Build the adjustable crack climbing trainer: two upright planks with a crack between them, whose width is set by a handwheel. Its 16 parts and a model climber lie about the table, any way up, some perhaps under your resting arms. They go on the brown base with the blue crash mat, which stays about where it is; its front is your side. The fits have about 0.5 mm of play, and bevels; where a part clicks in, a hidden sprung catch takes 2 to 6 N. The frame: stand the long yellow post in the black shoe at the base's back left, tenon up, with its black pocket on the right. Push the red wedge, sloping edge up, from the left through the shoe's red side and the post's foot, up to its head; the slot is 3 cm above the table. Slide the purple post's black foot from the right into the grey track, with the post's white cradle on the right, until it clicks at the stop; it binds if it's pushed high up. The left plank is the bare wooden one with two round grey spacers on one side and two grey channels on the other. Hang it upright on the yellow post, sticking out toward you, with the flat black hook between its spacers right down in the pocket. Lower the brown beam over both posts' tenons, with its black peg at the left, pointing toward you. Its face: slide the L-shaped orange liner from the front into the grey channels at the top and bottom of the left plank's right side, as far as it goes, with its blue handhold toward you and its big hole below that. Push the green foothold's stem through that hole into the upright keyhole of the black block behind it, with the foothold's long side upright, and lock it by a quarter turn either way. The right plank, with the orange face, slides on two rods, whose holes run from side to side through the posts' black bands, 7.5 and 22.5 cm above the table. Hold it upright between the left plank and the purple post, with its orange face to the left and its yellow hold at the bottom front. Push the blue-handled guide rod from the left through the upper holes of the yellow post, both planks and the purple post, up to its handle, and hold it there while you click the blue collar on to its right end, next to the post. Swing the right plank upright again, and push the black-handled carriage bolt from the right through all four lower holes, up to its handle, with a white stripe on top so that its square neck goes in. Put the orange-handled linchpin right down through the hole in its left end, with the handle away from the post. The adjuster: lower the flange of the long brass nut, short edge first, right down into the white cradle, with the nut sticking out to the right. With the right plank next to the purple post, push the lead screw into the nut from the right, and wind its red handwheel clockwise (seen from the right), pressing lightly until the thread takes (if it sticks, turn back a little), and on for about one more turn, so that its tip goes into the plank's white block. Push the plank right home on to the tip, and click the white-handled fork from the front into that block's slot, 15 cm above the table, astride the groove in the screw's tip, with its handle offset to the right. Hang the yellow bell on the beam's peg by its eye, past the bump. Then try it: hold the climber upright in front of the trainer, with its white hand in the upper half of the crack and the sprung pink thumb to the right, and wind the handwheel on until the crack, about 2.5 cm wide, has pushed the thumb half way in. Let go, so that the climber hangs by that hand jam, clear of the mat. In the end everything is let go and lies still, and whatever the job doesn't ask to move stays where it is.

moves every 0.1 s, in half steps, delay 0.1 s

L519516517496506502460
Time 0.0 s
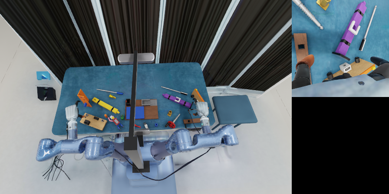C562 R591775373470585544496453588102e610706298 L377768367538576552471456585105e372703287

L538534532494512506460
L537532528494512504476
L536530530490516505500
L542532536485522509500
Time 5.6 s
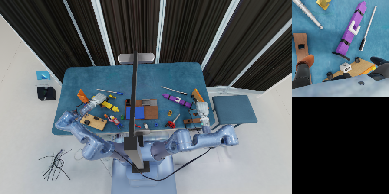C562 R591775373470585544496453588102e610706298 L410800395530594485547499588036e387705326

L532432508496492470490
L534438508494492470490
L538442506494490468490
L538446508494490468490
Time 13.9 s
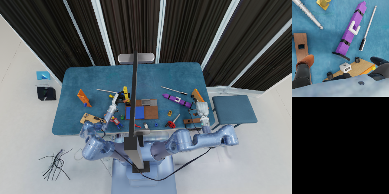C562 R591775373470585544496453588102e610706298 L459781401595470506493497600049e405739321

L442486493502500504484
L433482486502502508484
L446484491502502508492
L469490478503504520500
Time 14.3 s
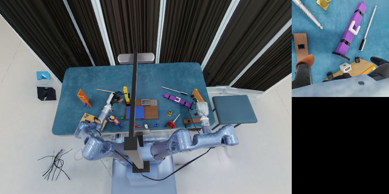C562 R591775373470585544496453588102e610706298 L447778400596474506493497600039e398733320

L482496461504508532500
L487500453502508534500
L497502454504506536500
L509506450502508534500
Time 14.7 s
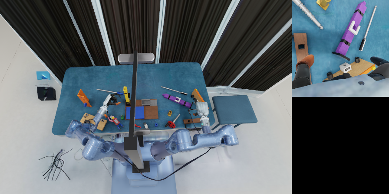C562 R591775373470585544496453588102e610706298 L446779390600500500500492600039e390725319

L511506451502508534500
L515512449502508534500
L519512449502506532500
L521516449502506534500
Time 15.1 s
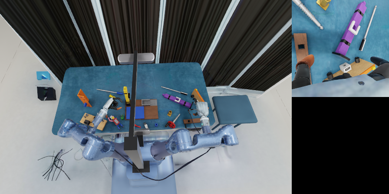C562 R591775373470585544496453588102e610706298 L449782380596527494509490599039e385717318

L525516449502506534500
L527518449502506534500
L529520449500506532500
L531522450500506532500
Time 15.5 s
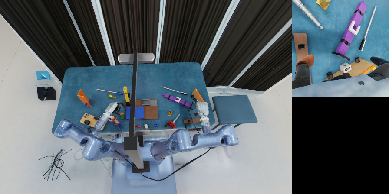C562 R591775373470585544496453588102e610706298 L455787370585553491517490598039e383715317

L533526450500508532500
L535530450500506530500
L537534450502506532500
L536536456500506528500
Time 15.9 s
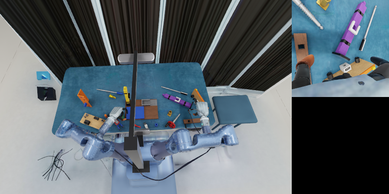C562 R591775373470585544496453588102e610706298 L460794360566574488525493597039e385718317

L530534466499504520500
L523528475501504516500
L517520481501502512500
L513518489500500506500
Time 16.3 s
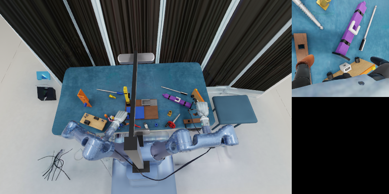C562 R591775373470585544496453588102e610706298 L464800355555583487529496596039e389726318

L508518492500500504500
L502520494500502506500
L502518496
L502516496500500504500
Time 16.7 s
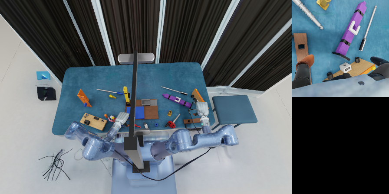C562 R591775373470585544496453588102e610706298 L465803354552584487529497596039e391729317

L504514494502500504500
L504514496502500504500
L502512498
L500506498
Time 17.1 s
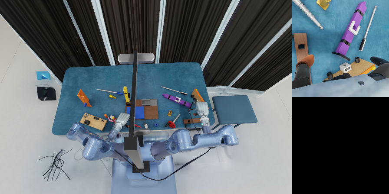C562 R591775373470585544496453588102e610706298 L466806353550586487530497595039e393731317

hold
hold
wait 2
L500516502500500502500
L498532506502500504500
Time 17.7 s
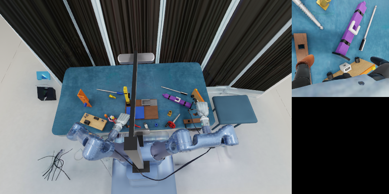C562 R591775373470585544496453588102e610706298 L466807353550586488529497596039e393732317

L498536502
L500530498
L502524498
L502520498
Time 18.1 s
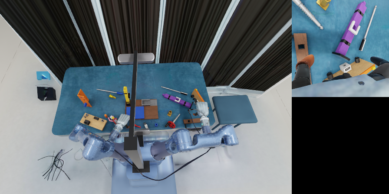C562 R591775373470585544496453588102e610706298 L465813353549587488529497596039e395735316

L502512498500500500464
L500504498500500500464
L500500500500500500490
L500500500500500500490
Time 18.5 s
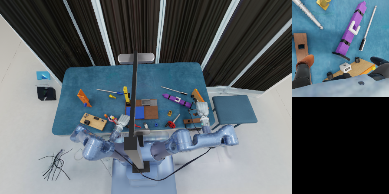C562 R591775373470585544496453588102e610706298 L466815353549587488529497596015e396736315

L500500500500500500490
L500492500
L500484500
L498470502
L498460504
L500472504
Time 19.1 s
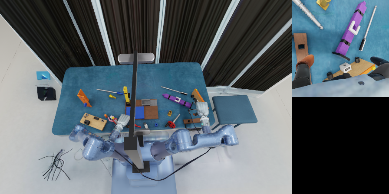C562 R591775373470585544496453588102e610706298 L466810353549587488530497595015e395734316

L500490504
hold
hold
hold
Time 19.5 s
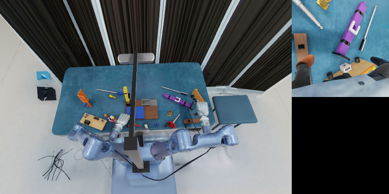C562 R591775373470585544496453588102e610706298 L466808353549587488529497596015e393732317

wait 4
L496484504
L494468506
L477452523498498500490
L464444534496496500490
L451450545498494500490
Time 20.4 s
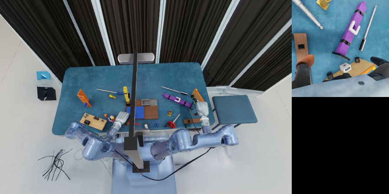C562 R591775373470585544496453588102e610706298 L462800357549586488528498596015e390725319

L451462545
L450470543500496502490
L449476545500494502490
L447484547500492500490
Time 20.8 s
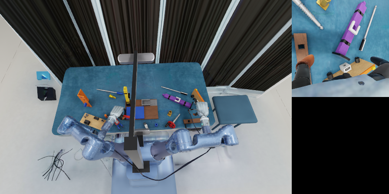C562 R591775373470585544496453588102e610706298 L453793366550586488524499597015e385712321

L445488549502492502490
L445498551502492502490
L447504553502492502490
L447508549504492502490
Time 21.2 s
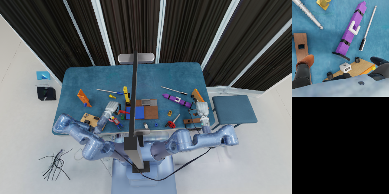C562 R591775373470585544496453588102e610706298 L442792376551586492519498598015e384706322

L451516549502490502490
L453526552500488502490
L459528550500488500490
L465532548500490500490
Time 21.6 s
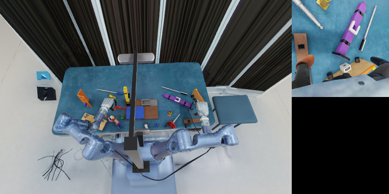C562 R591775373470585544496453588102e610706298 L433796386551586497511497599015e385707323

L469536546498490502490
L476534543498490502490
L488522527498492500490
L495522522498494498490
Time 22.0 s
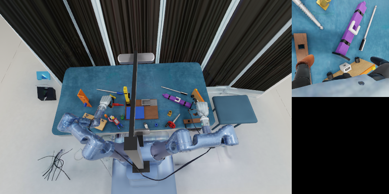C562 R591775373470585544496453588102e610706298 L427802395550587500504498600015e387711325

L497522522496494498490
L497522520496494500490
L499516516
L499514512498498500490
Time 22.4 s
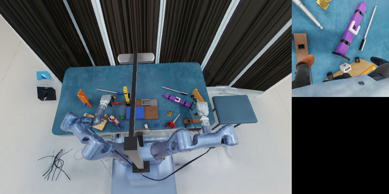C562 R591775373470585544496453588102e610706298 L426806399550587500500500600015e390713327

L505510510
L512508509500498500490
L514510507
L512508507498498500490
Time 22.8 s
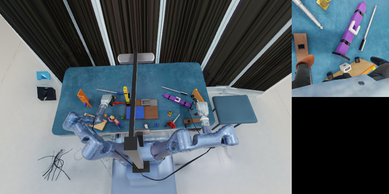C562 R591775373470585544496453588102e610706298 L428807400550587500499500600015e392715328

L510506507
L506504502
L502504500
hold
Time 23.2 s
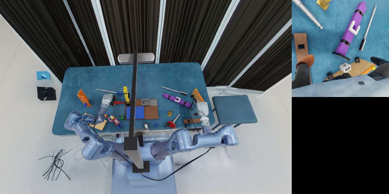C562 R591775373470585544496453588102e610706298 L429808401550587500499501600015e393715329

hold
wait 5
L504500498500498498490
L510500499
L512498499
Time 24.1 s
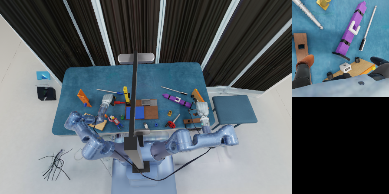C562 R591775373470585544496453588102e610706298 L429808401550586500498501600015e393716329

L512498499
L512498501
L512500501
L512500501
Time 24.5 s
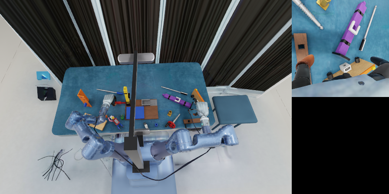C562 R591775373470585544496453588102e610706298 L432808401550586500498501600015e394716329

L510500499
L512498499
L514498499
L516500499
